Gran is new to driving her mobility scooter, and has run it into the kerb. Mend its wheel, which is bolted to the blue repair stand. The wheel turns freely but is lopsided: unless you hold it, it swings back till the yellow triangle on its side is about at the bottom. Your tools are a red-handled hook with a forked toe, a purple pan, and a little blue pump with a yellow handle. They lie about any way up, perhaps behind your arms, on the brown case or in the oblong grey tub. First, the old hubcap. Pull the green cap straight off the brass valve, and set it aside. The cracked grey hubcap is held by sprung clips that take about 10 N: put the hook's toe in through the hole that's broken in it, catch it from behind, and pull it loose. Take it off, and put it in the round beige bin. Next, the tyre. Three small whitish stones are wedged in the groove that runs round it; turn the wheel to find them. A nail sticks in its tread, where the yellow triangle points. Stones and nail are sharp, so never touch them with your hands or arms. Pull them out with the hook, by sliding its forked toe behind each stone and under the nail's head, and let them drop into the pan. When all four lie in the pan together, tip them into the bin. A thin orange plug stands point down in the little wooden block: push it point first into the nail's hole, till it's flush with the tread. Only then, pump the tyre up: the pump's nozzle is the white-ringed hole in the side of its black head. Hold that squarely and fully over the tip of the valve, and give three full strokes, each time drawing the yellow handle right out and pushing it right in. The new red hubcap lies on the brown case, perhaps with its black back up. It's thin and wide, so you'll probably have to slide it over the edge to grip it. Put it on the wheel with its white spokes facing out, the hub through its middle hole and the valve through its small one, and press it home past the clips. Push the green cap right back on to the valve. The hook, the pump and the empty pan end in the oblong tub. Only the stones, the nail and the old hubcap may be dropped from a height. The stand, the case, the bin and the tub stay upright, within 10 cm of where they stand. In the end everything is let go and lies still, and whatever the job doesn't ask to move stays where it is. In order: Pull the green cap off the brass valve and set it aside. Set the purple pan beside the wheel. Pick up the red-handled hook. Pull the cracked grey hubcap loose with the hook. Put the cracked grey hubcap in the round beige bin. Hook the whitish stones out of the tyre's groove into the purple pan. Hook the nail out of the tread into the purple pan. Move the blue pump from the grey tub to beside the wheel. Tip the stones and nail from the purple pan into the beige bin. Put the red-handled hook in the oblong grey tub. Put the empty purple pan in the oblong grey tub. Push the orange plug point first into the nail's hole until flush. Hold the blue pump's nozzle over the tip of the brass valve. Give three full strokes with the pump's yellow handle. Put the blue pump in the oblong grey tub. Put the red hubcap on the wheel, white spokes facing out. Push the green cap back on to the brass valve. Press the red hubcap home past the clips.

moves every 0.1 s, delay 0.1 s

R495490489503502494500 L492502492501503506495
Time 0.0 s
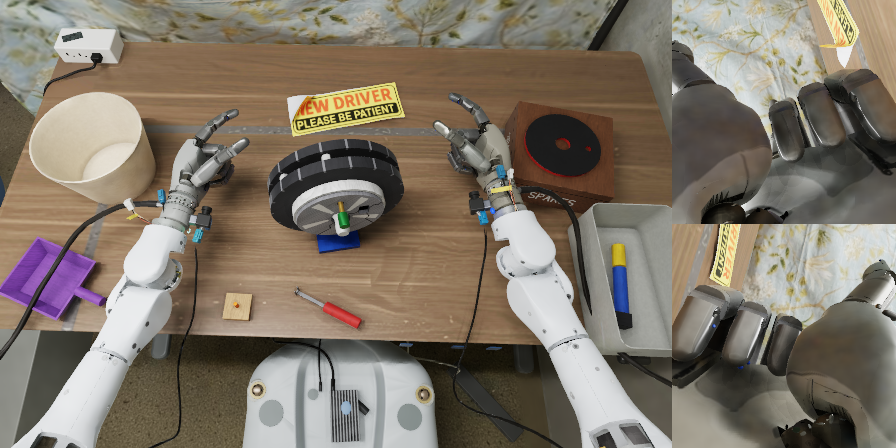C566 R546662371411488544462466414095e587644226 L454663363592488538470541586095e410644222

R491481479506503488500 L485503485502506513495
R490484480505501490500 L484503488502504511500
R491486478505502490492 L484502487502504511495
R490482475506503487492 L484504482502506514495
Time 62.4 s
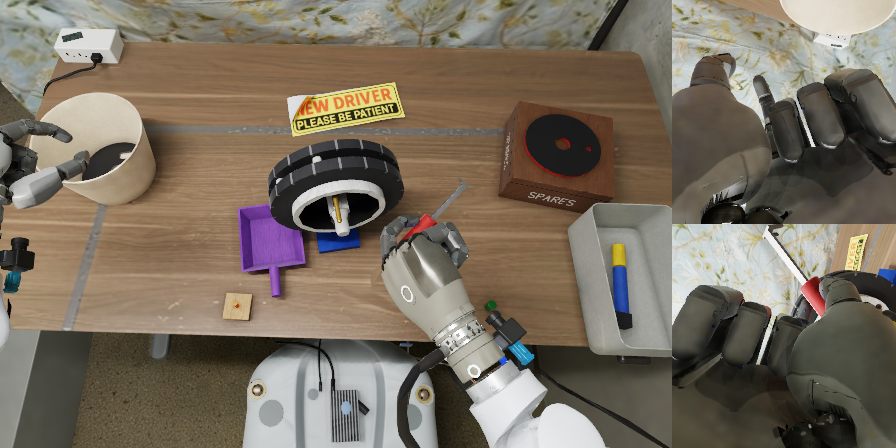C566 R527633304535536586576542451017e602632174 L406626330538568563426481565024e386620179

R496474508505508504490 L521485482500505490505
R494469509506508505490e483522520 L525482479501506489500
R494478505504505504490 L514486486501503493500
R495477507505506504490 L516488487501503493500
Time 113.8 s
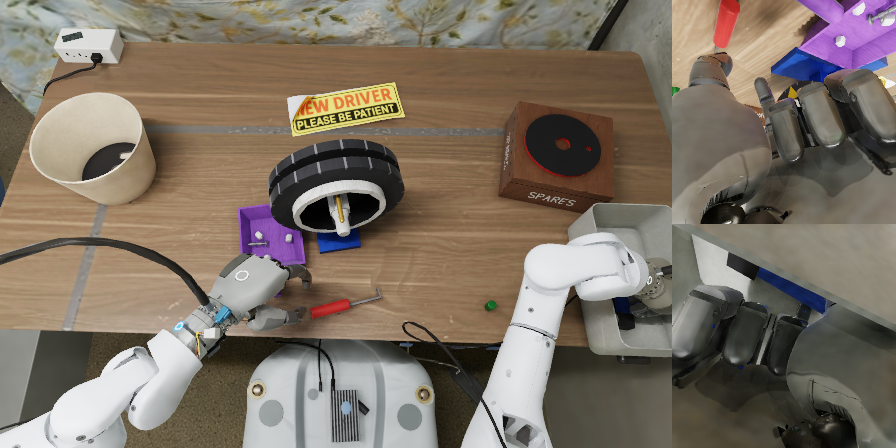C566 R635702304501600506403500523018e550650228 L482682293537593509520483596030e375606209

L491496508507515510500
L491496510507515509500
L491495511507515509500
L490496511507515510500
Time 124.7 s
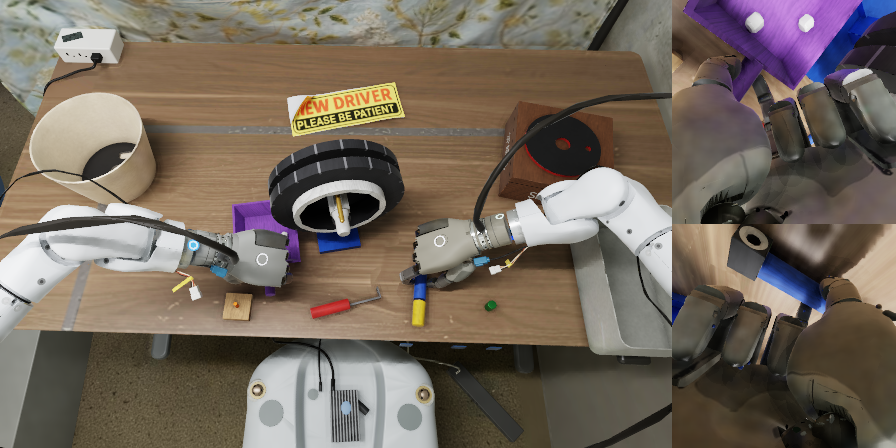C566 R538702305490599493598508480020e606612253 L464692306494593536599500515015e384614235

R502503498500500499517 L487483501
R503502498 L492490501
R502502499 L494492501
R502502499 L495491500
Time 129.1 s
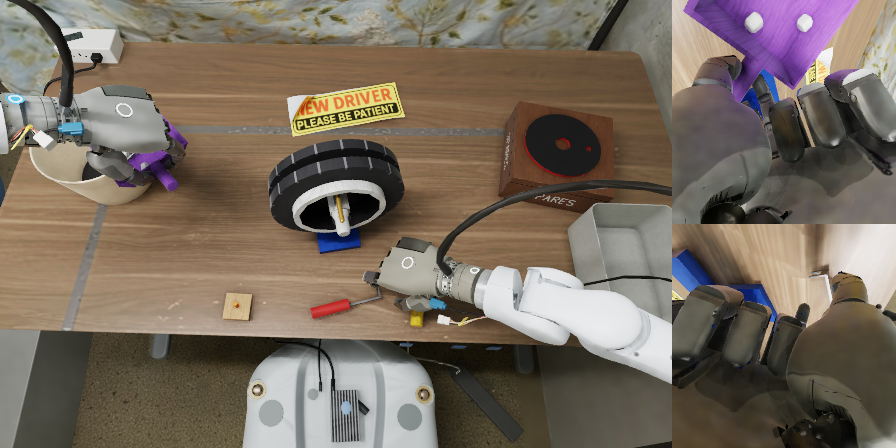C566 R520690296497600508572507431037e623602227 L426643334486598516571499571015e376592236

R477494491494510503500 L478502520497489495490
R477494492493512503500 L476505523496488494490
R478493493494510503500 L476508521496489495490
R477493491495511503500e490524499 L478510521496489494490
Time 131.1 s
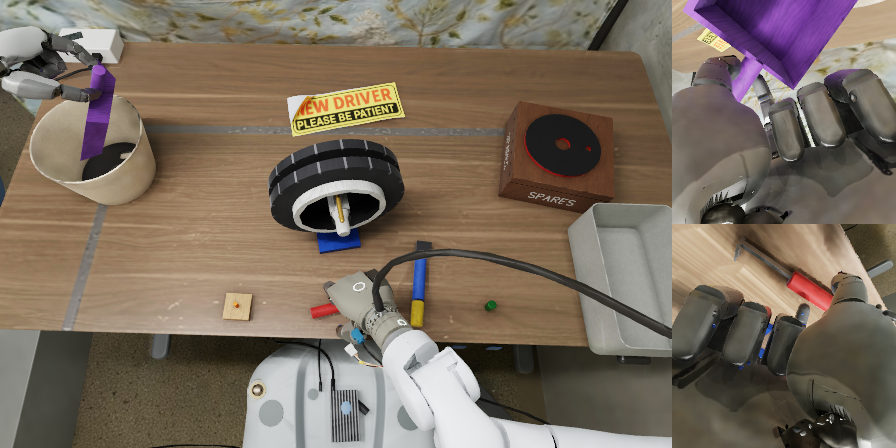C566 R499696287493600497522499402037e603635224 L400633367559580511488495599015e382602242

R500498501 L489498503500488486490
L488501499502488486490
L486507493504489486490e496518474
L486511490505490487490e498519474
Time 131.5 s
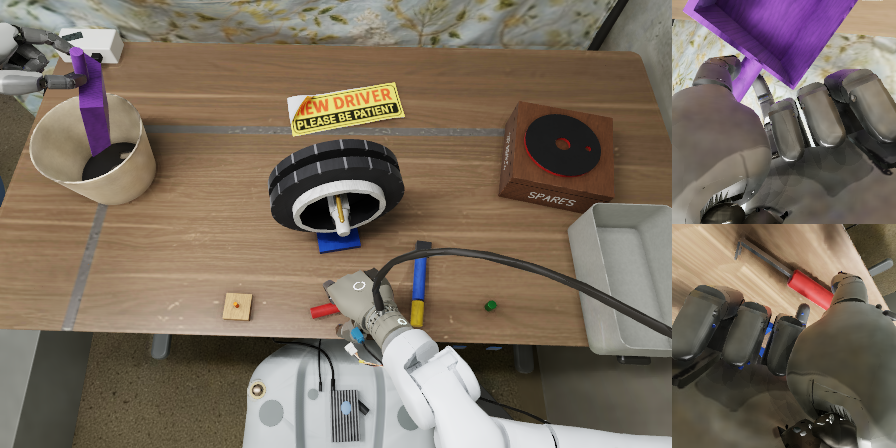C566 R499695288492600498522499402037e603635224 L394630369572565526470494595015e380606235

L485512489505489486490
L486511488506489487490
L487511487506490487490
L488511487506490486490
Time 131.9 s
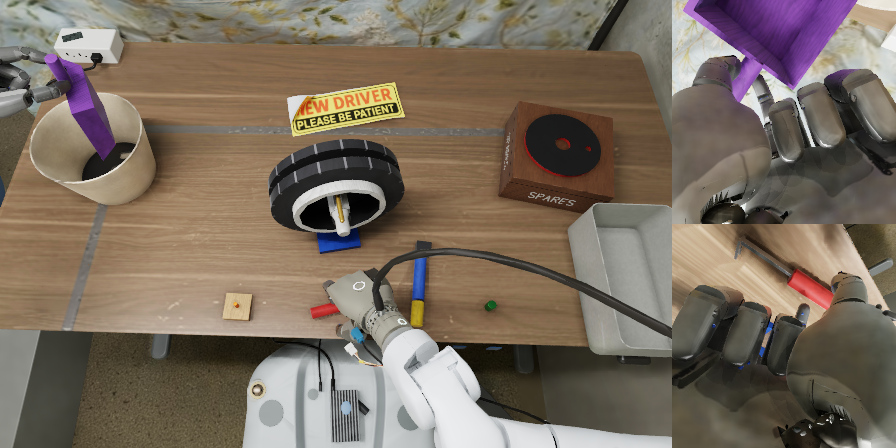C566 R499695288492600498522499402037e603635224 L387631366577546544454492588015e380613226

L487510489506489486490
L488510489507490487490
L488509489507490487490
L487508490507489486490
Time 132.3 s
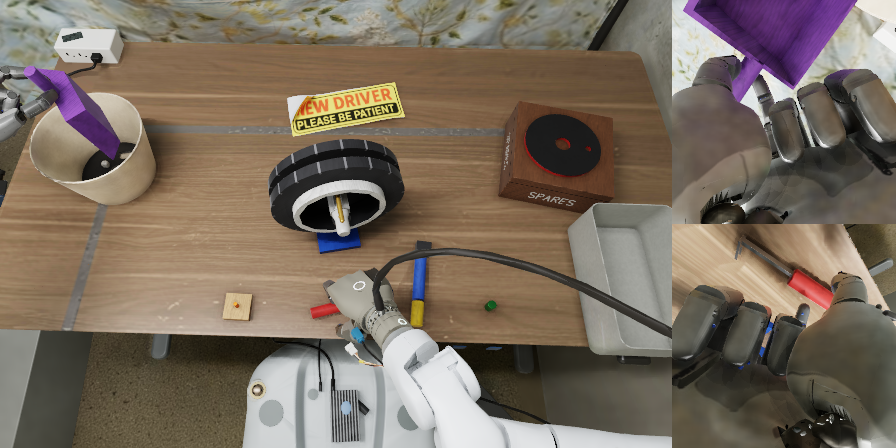C566 R499695288492600498522499402037e603635224 L381633363575526561439494579015e383620220

L494506493504494492490
L496505494503495493490
L492500494505493491490
L493503494505494491490
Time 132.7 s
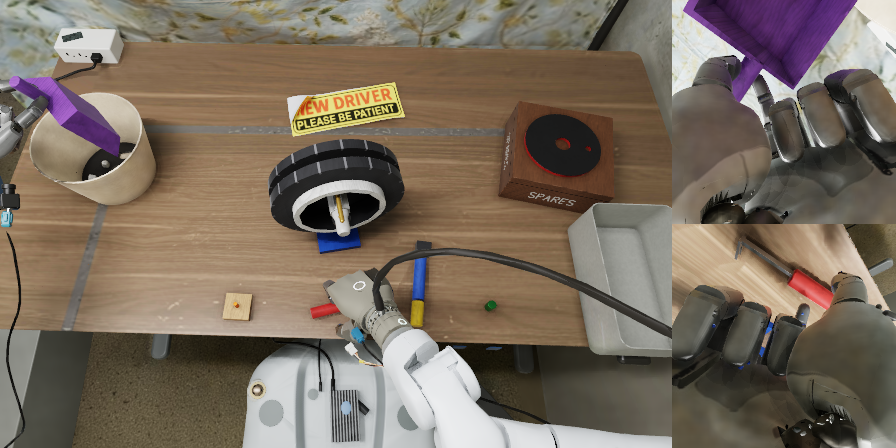C566 R499695288492600498522499402037e603635224 L377634361570512570430497571015e386625217

L498504496502497495490
L496501497502497496490
L495499496503496495490
L495502496504496494490
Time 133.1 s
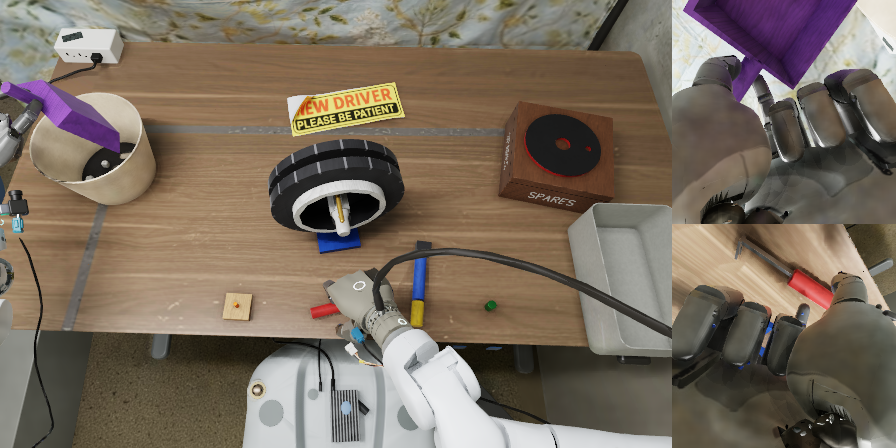C566 R499695288492600498522499402037e603635224 L375635359567504574425500567015e389629216

L496503496504496494490
L495502497503496494490
L498500498502498497490
L500498498
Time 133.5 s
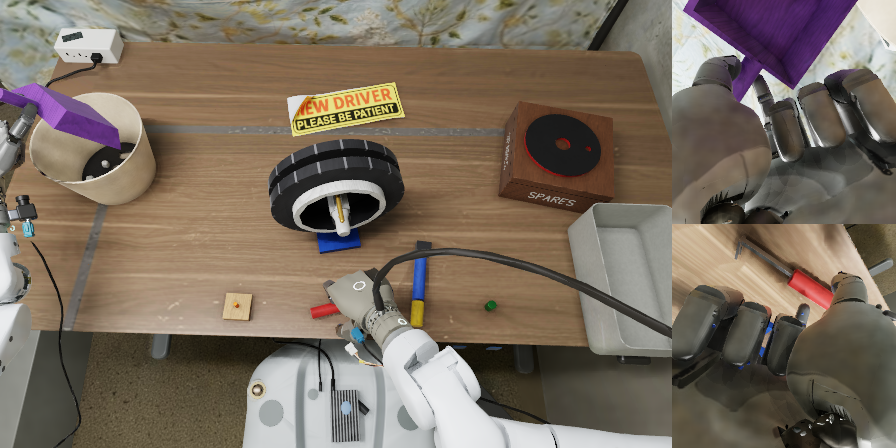C566 R499695288492600498522499402037e603635224 L373636358563496578422502563015e391631216

hold
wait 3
R497505507500498500500
R495509512500497500500
R495509515501497500500
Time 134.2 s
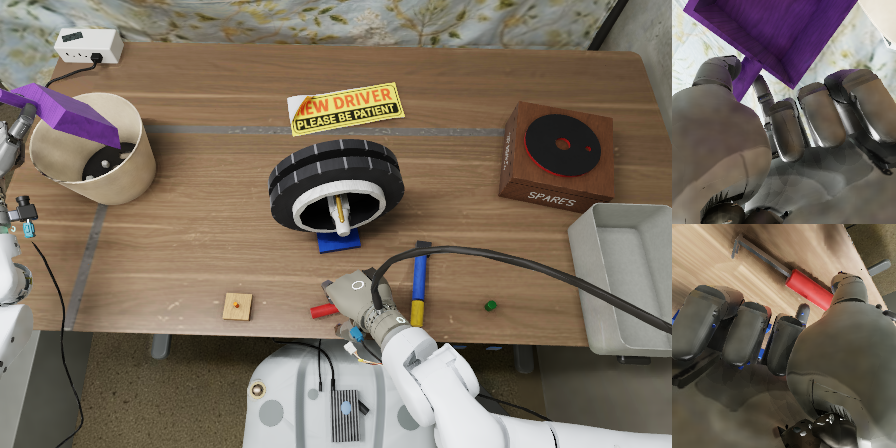C566 R498697289493600497524499403037e603635225 L373636358563496578422502563015e391631216

R496504510
R498505505501499500496
R498507502
R498509501
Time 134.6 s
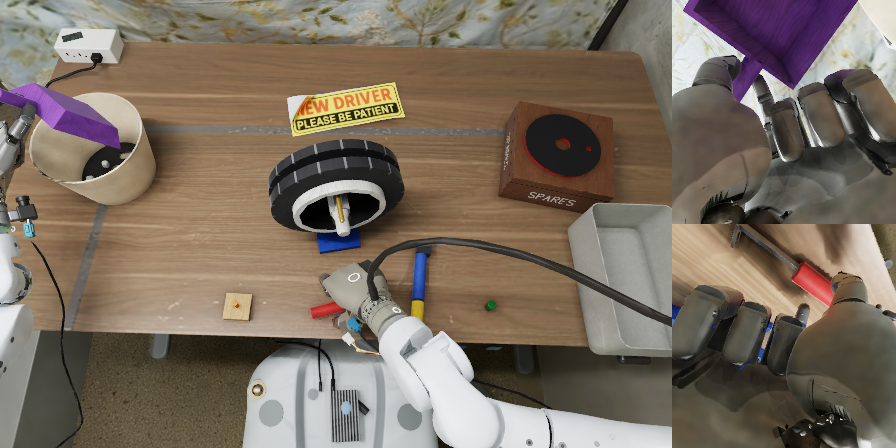C566 R498699292492600499526501403036e602635226 L373636358563496578422502563015e391631216

R498508499
R498508498
R498509498
R498509498
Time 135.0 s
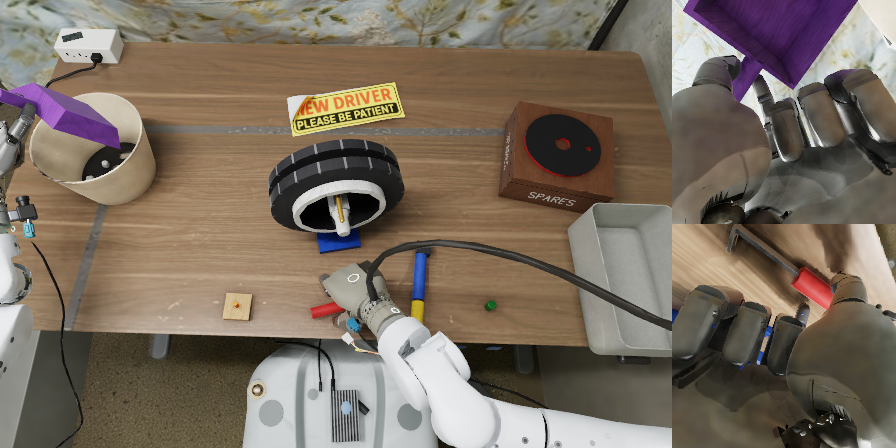C566 R497702293493600499526501403036e602635226 L373635358563496578422502563015e391631216

R498506498499499500465
R498503498499499500465
R499501499500500500486
R499501499500500500486
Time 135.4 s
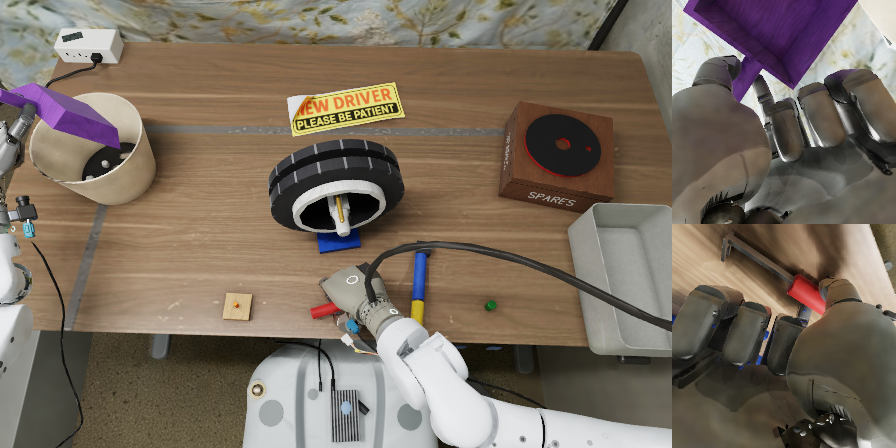C566 R497703292493600498526500403016e602636226 L373635358563496578422502563015e391631216

R499501499499500500486
hold
hold
hold
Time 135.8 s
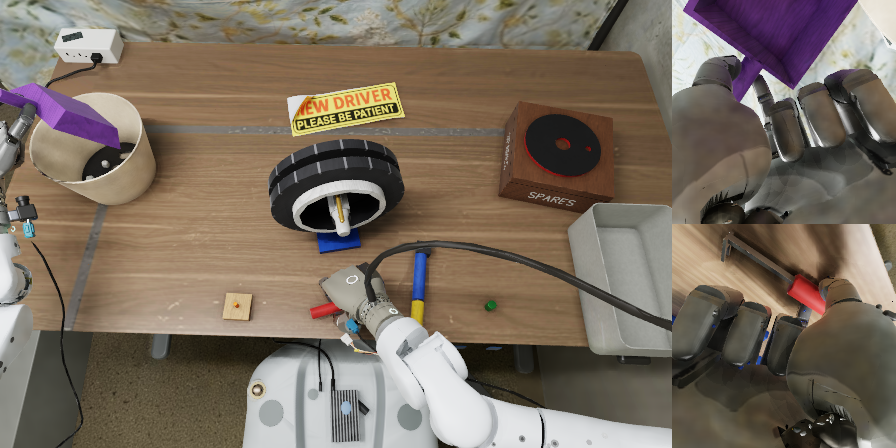C566 R497703292493600498526500403016e602635226 L373635358563496578422502563015e390631215

hold
R501484500 L501484500
R501467500 L502467499
R513462505501505500490 L512467490500504501490
R524469506501510500490 L523479481500508502490
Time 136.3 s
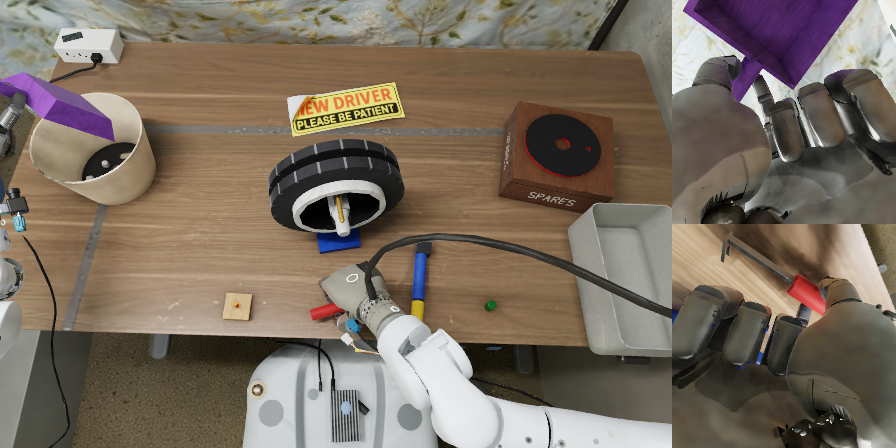C566 R499695292493600496524498403016e603634227 L374625357564495577423502564015e387628211

R528478504500511499490 L525492478499509503490
R529483502499511499490 L525496477498509502490
R532485503499511499490 L526497476499509502490
R535486503499512499490 L529499475499510502490
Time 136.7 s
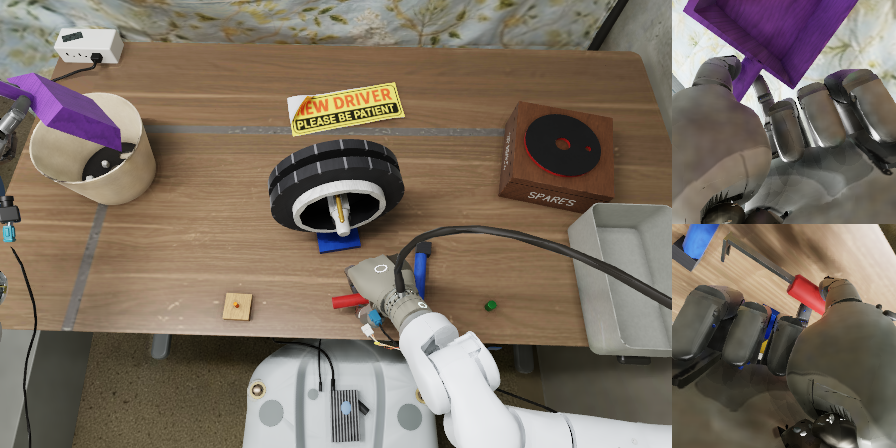C566 R509689293494600496510496401016e606632226 L384622349572498569431500572015e383623204

R524490503500508499490 L519501482499506501490
R524491502500508499490e505498487 L519501483499506502490
R531489502500510499490e506498485 L524499479499508502490
R536488503500512499490 L528498476499509501490
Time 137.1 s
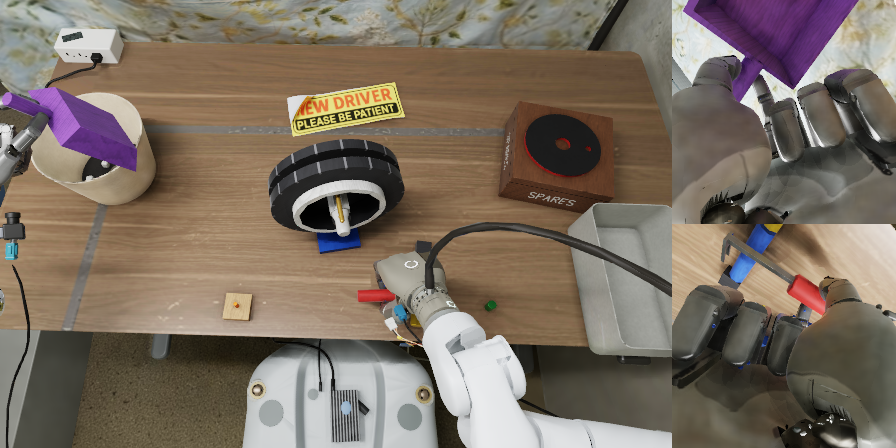C566 R522684294496600495495495400016e609629223 L395621341581500559441499581015e381619198

R525491502500508499490 L519500483499506501490
R525491503500508499490 L520501484498506501490
R531490504500510499490e506497486 L525499481498507501490
R536488505501511499490e506496483 L530498477499509501490
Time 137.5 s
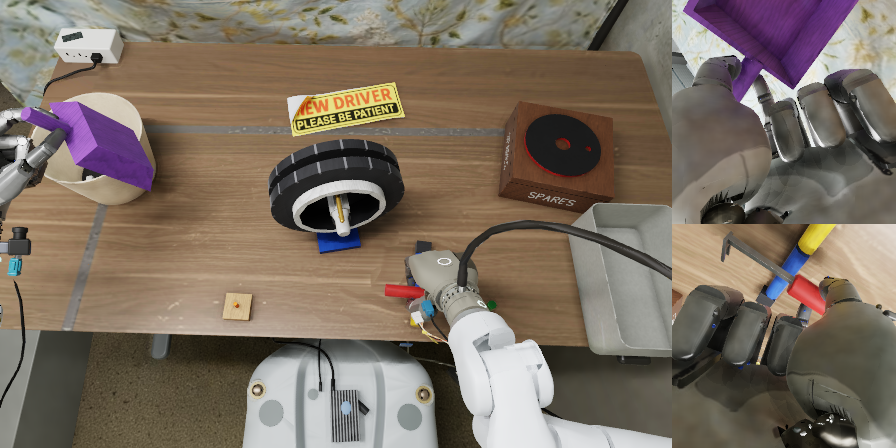C566 R534681295497600495482494402016e612627220 L404620333586502551449500586015e379615193

R526492502500508499490 L520500483499506501490
R526492502500508499490 L519501484498505500490
R531490504501509499490 L525500481498506500490
R537489506502510498490e507494484 L531500478498508501490
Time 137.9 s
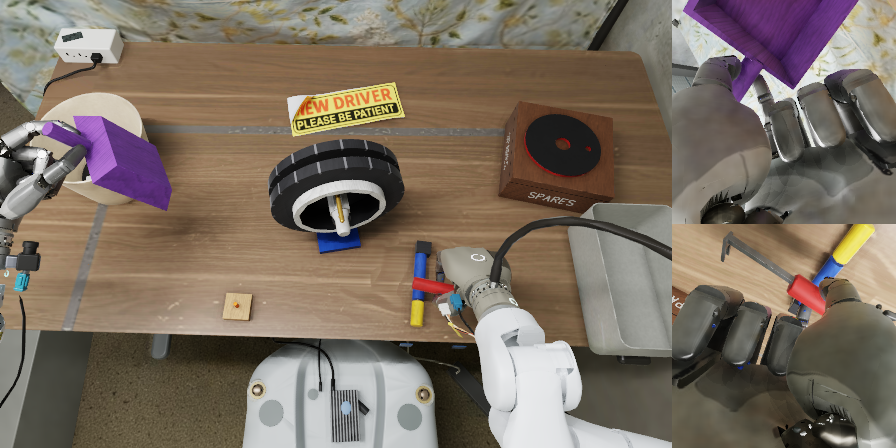C566 R545678295497600494470494405016e614625215 L414619326590503543457501590015e378612189

R526492504501507499490e501501481 L521501485498506501490
R527494502501508499490 L521501486498505500490
R532494502500510499490 L525500483498506499490
R538492504501510499490 L531500480497507500490
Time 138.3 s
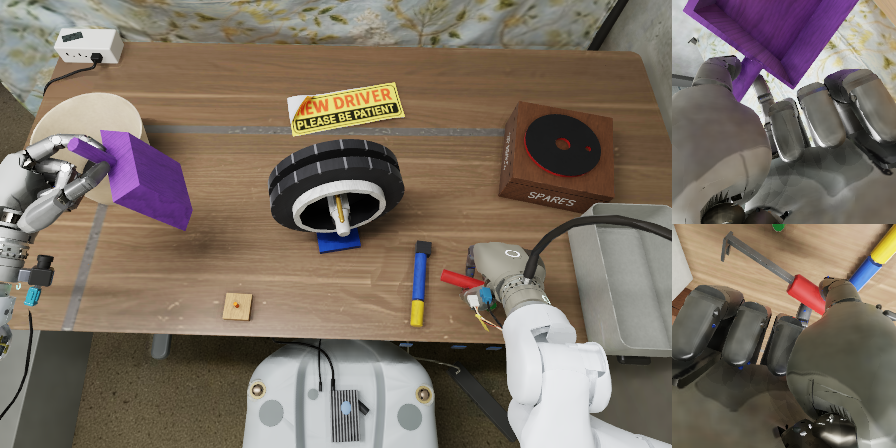C566 R555676296498600495460495408016e616623211 L422619321593504536464503593015e378610186

R527493504502507499490e503497485 L521501486498505500490
R527491504502507498490e499503482 L522500486498505500490
R532495502500509499490 L527500484498505499490
R538494504501510499490 L533500481497506499490
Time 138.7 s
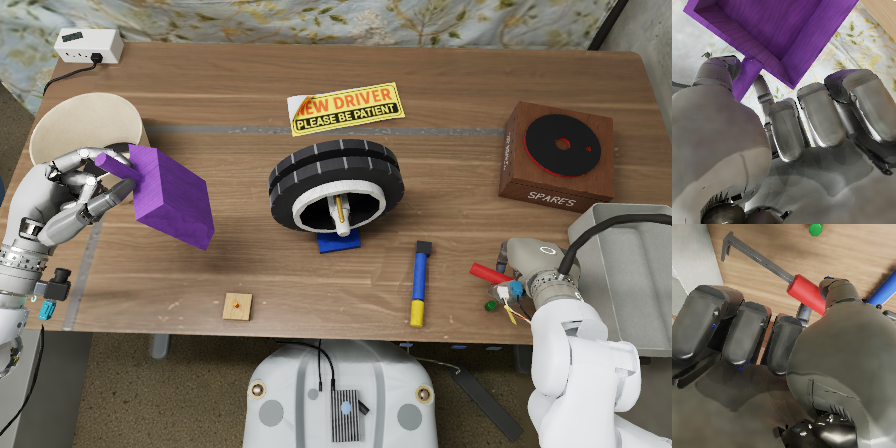C566 R567674297499600496450496413016e618621207 L432618314596504528472505596015e377607183

R528494504502507499490e500500486 L522501487498504499490
R528494503502507499490e497506483 L523501488498504499490
R533496501501510500490 L528501487497505499490
R539495503501511499490 L535501484497507499490
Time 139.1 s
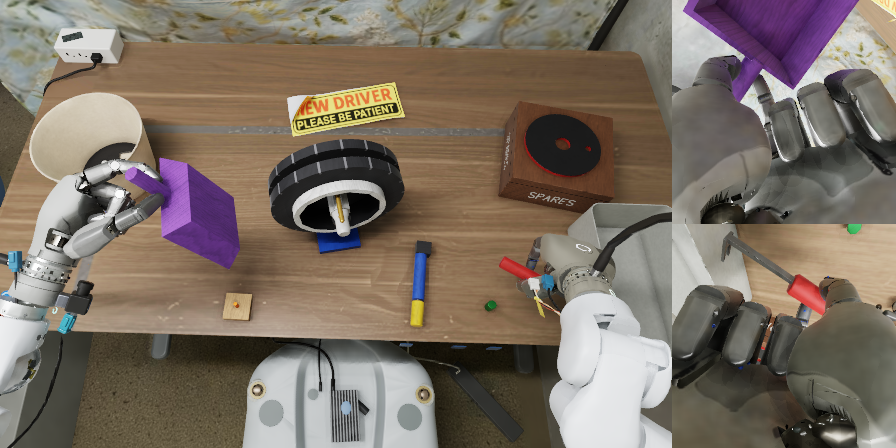C566 R581672299499600497439497421016e618620201 L445618308598503520479509597015e377606181

R527495503501507499490e494508487 L524501489498504499490
R528495504502507499490e491514484 L524502490497503498490
R533498502501510500490 L529502489497504498490
R539497503501511499490 L536501486497506498490
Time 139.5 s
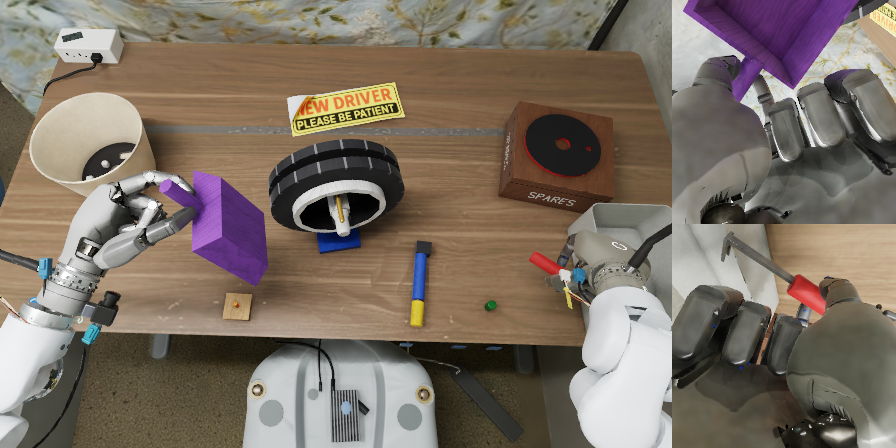C566 R593671300500600498431498428016e616622197 L456618303599502514485513598015e377605182

R527496503501507499490e491512489 L525500491498504499490
R527496503502507500490e487517488 L526500493498503499490
R533499502501510501490 L531501493497503498490
R539498502501512500490 L538500490497505497490
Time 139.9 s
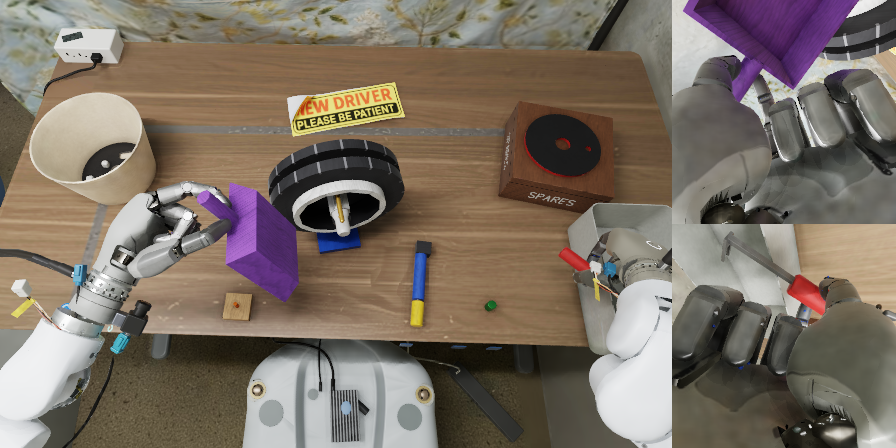C566 R605671301500600498423499436016e614625194 L467619300600500510491517598015e377606184

R527497503502508499490e492510497 L526499493498504498490
R527497503502508500490e489514496 L526499496498503498490
R532500502501510501490 L532500498498503498490e506517510
R539498504501511500490 L539499495498504498490e508522511
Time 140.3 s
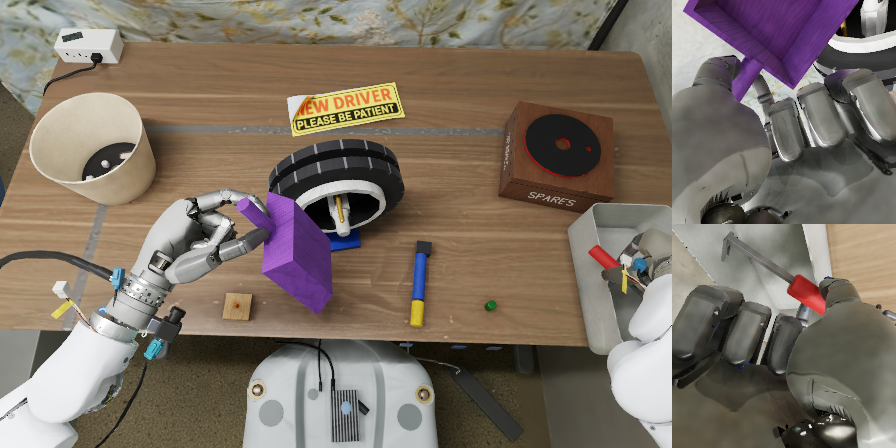C566 R617671301500600499415499447016e611628193 L479620298600498505496521598015e377610188

R527497503501508500490 L526496498499502497490
R525501503502507500490e490511502 L526496500499502497490
R529506503502508500490e487515502 L532498502498502498490
R533509502501510500490 L538497501498502498490
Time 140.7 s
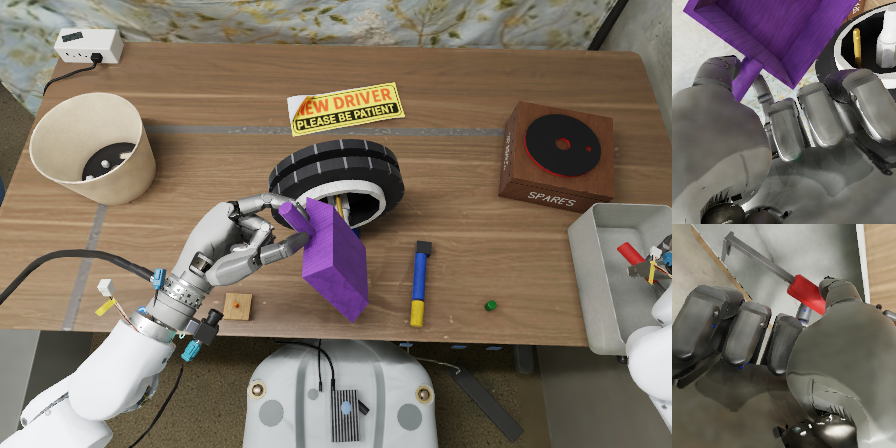C566 R627672302500600500411500455016e610630194 L489620297600495502499524597015e380616191

R523504502501507500490 L527495501
R512509502501504500490 L527495504499502498490
R505518502e483516498 L532497507
R502525501e479519497 L538495507499502498490
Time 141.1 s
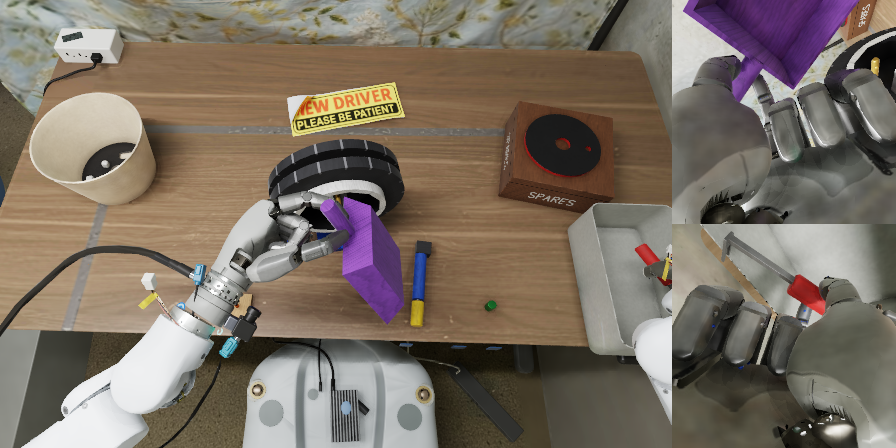C566 R635678302500600500407500462016e606634195 L503620299600494500501526596015e386627197

R500518500 L527494505
R500517500 L526494507499501499490
R501520501 L531497511
R499526500 L537494512499501500490
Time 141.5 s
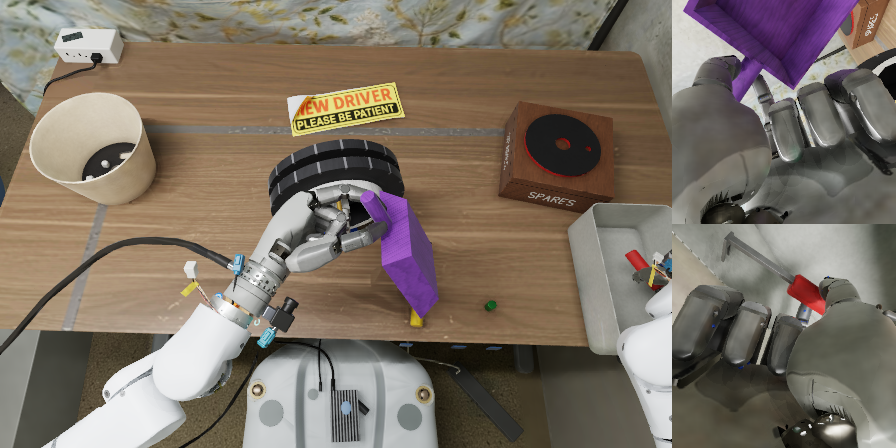C566 R635686303499600500407500462016e600639194 L515619302600493499503528596015e394635203

R499518499 L526494509
R499516500e486510499 L523494509
R501515501e485510499 L523497510500501501490
R500516500 L523498509
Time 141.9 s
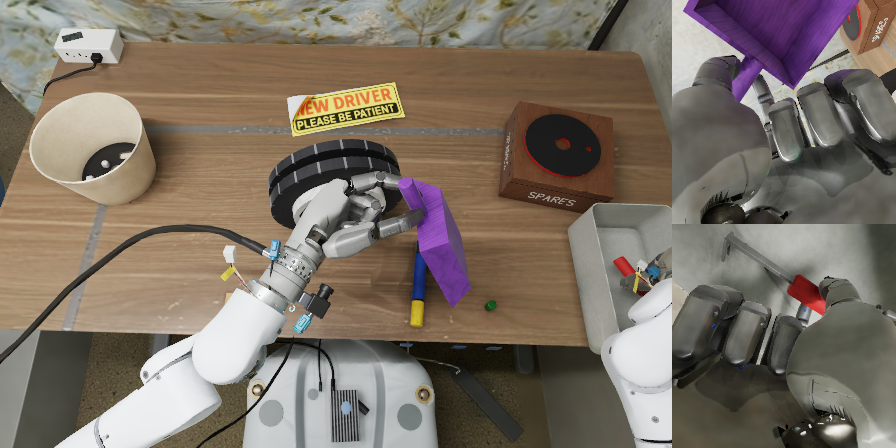C566 R635693302500600500408500462016e596642193 L524618305600494498503529596015e401641209

R501511500 L519496509
R501508501 L515498507499500500490
R501507501 L512498506
R500505501 L509498504
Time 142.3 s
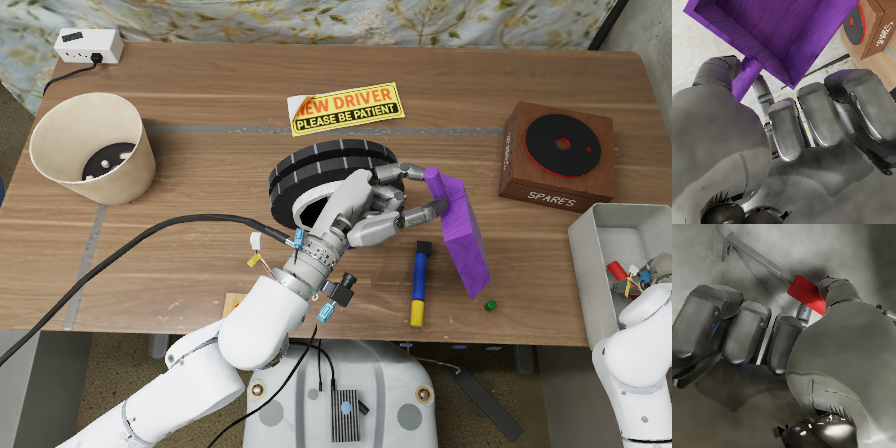C566 R635698302499600500407499462016e593644193 L531618308600494498504531595015e407644215

R500505501 L505499502
R500505501 L502500501
R500506501
R500506501
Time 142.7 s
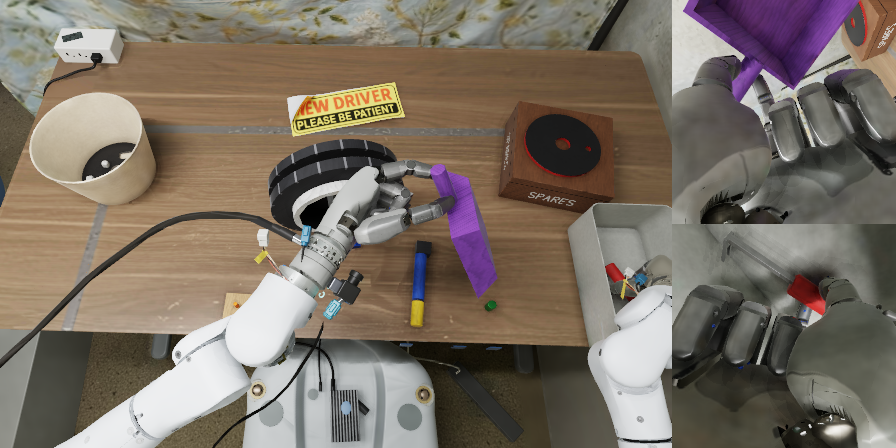C566 R635701302499600500407499462016e592645193 L532618309600494498504530595015e409645216

R500505501
R501502501501500500518
R501500501501500499518
R502498501500501499513
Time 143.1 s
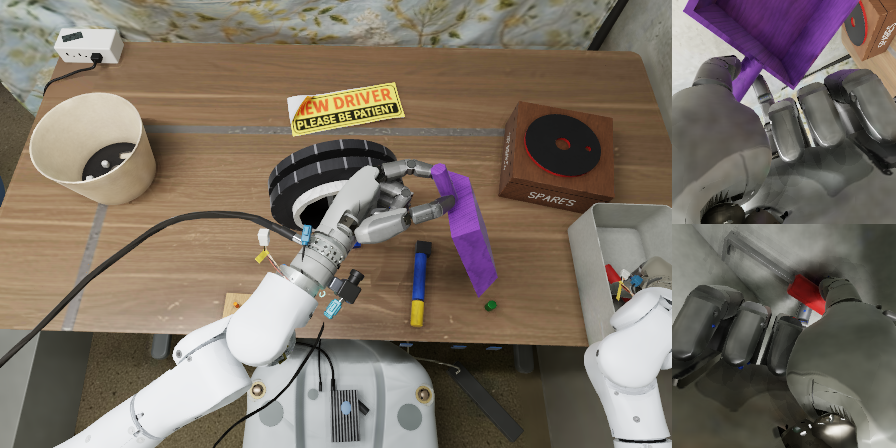C566 R635703303499600501407500462027e591645193 L532618309600494498504530595015e409645216

hold
hold
hold
hold
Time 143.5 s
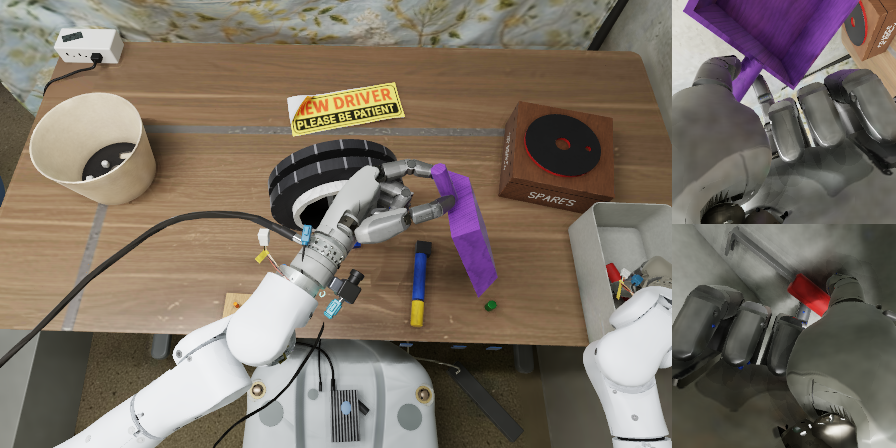C566 R635702303500600500407500463028e592645193 L532618309600494498504530595015e409645216

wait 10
R500484500
R500468500
R501458502
R501458501
R500458501
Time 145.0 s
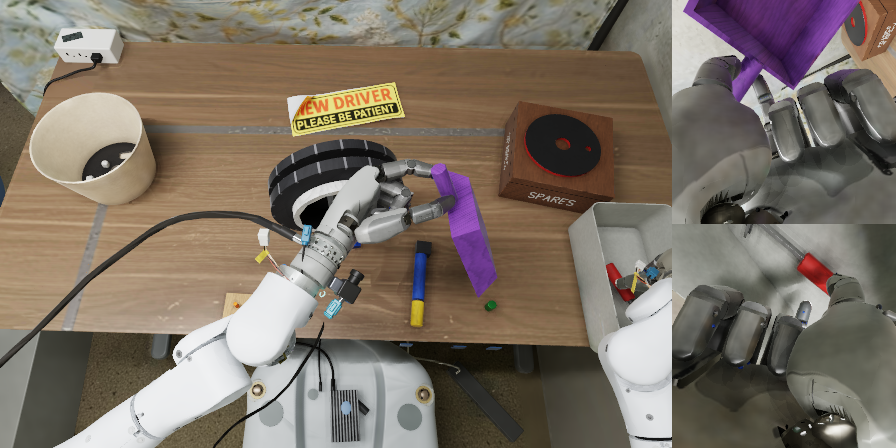C566 R634689302499600500407499463028e597641194 L532618309600494498504530595015e409645216

R500458502501499500500
R487458504503495505500
R475457505505492508500
R466459505506490511500
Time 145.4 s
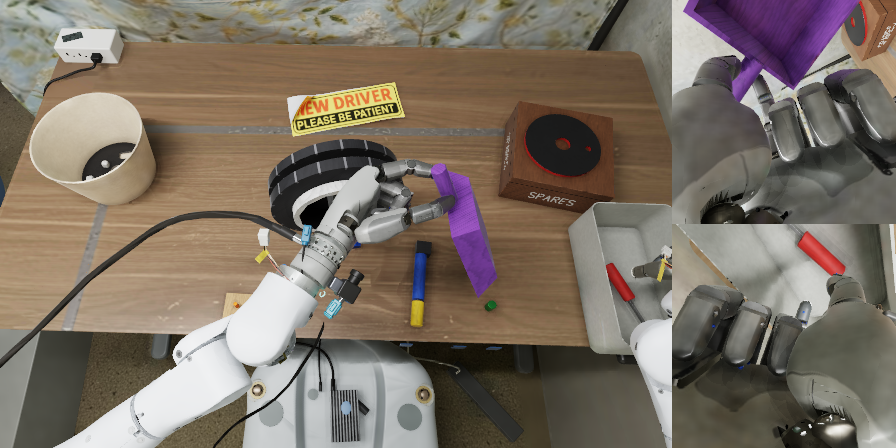C566 R628673303492600502410493458028e603637194 L532618309600494498504530595015e409645216

R462461505507490513500
R461462504507490513500e510489493
R460463504507489513500e513487494
R463462504507489512500
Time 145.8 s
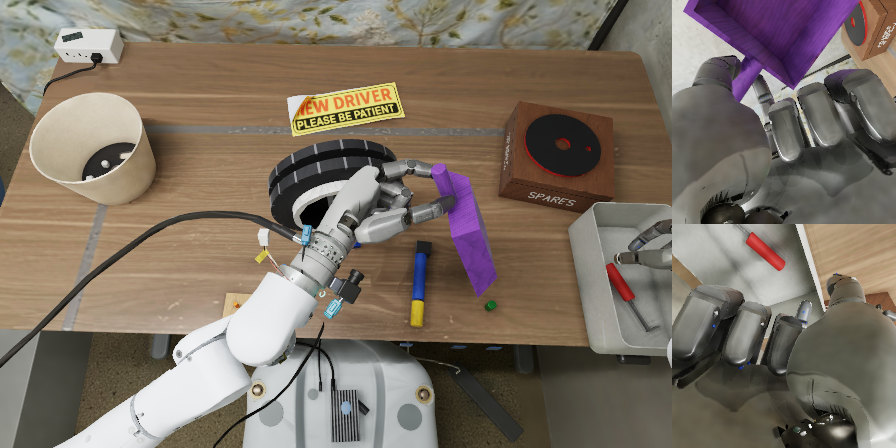C566 R610659305470595507421479443028e605635192 L532618309600494498504530595015e409645216

R463462505507490512500
R461462506507490513500e504497504
R460461507508489513500e506495506
R463461506508490512505
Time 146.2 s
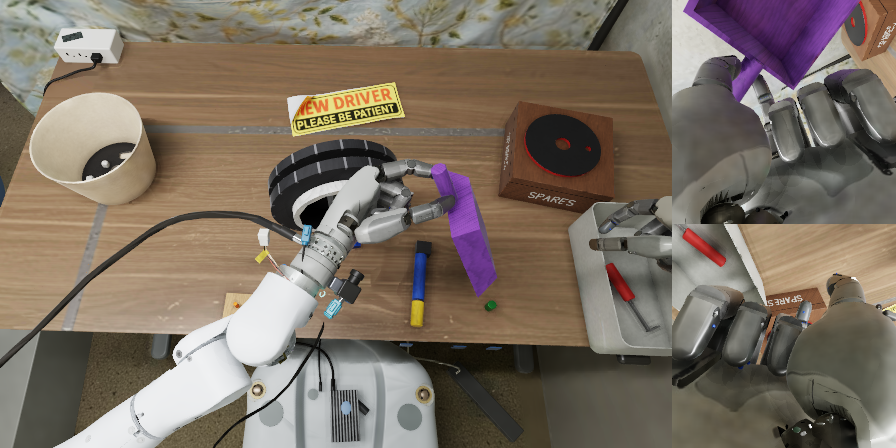C566 R593645307451586508436470429028e606634194 L532618309600494498504530595015e409645216

R462462506507490513505
R460462507507489514500e501501514
R460462508508489513500e503498514
R463463507507490512500
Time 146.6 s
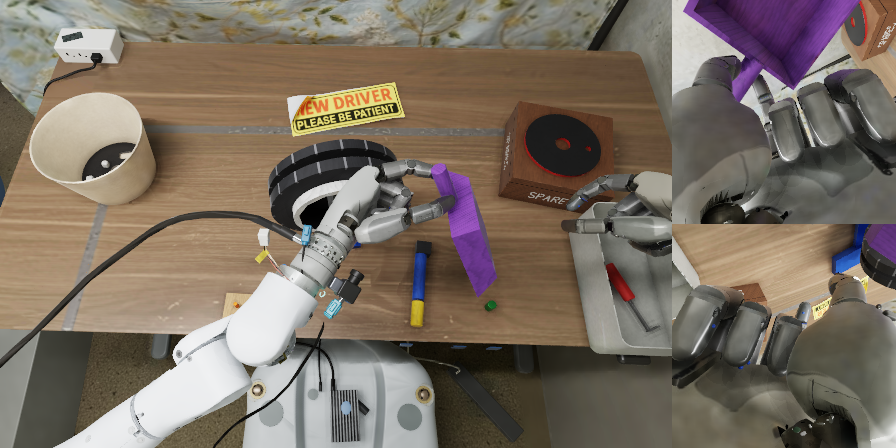C566 R576631308433574506455466417032e605635199 L532618309600494498504530595015e409645216

R460463506507490513500
R458463507507489514500
R457463507507489515500e498501519
R457463507507489515500e501498517
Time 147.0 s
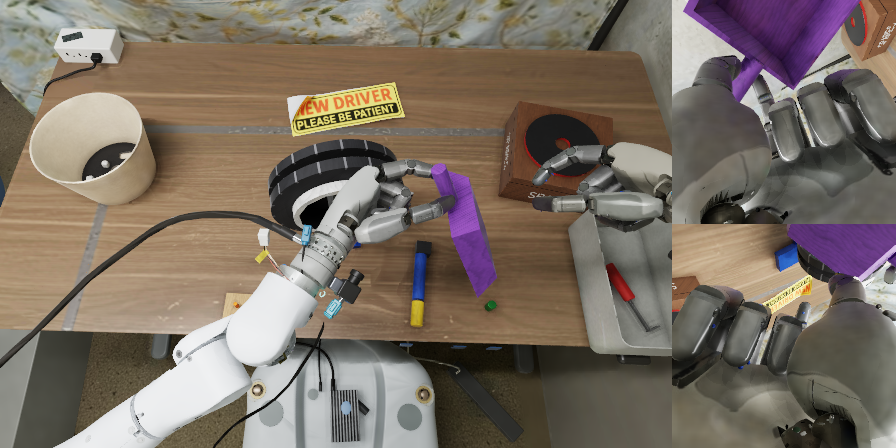C566 R558617310419558500476466409032e603637207 L532618309600494498504530595015e409645216

R461466506506490513500
R466476505505492510500
R472485504504495507500
R478492502503496505500e500500502
